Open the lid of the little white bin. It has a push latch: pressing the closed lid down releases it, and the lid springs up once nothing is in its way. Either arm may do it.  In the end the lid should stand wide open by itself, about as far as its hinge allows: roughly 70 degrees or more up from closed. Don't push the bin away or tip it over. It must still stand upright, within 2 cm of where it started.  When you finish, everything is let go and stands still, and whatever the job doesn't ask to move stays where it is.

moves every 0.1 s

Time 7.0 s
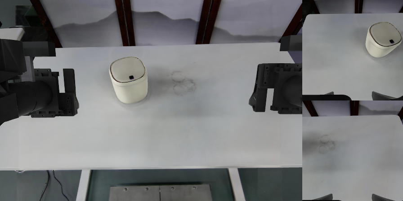C553 R572601322500567574600502499074 L445600322499570572600502499074

L509501510500502500460
L518503520500504500460
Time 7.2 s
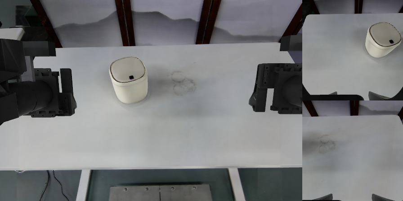C553 R572601322500567574600502499074 L446600323500569572600502498050

L526505531499505500460
L529511537498505500461
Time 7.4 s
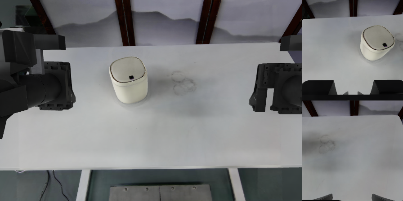C553 R572601322500567574600502499074 L451599327504569573600502493009

L528514538497504500482
L527515536497504500500
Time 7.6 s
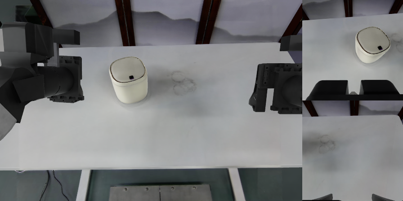C553 R572601322500567574600502499074 L456601333507570571599501489000

L527513537498504500500
L527513537499504500500
